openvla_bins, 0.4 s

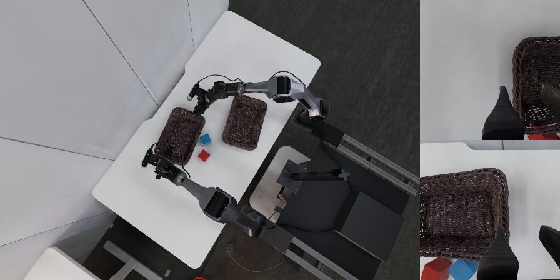R -64 -174 1065, -48 20 85, 37 -84 40, 53. L -227 101 1007, -22 -2 98, 37 -93 6, 51. Camera 1129, 0 -19 -98

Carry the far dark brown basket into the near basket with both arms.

124 132 134 127 130 128 134 126 127 134 128 131 127 129
